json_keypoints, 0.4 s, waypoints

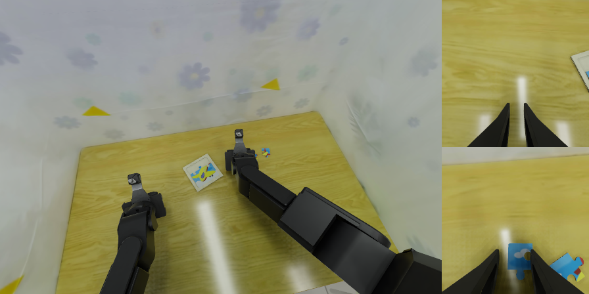R 565 -41 16, 65 5 -76, 9 -100 1, 36. L 389 242 67, 62 18 -77, 28 -96 0, 17. Base. Camera 218 24 678, 50 -1 -87, 0 -100 1
{"right": {"points": [488.1, -47.2, 107.5, 562.9, -12.7, 15.8, 568.1, -68.7, 16.3]}, "left": {"points": [314.9, 220.0, 159.4, 394.0, 224.1, 67.3, 383.8, 259.2, 67.4]}, "base": [0.0, 0.0, 0.000]}

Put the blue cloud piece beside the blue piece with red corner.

{"right": {"points": [435.6, -48.5, 188.6, 509.2, -14.2, 95.9, 514.2, -70.3, 96.1]}, "left": {"points": [315.2, 219.8, 159.4, 394.1, 224.0, 67.2, 384.0, 259.0, 67.3]}}
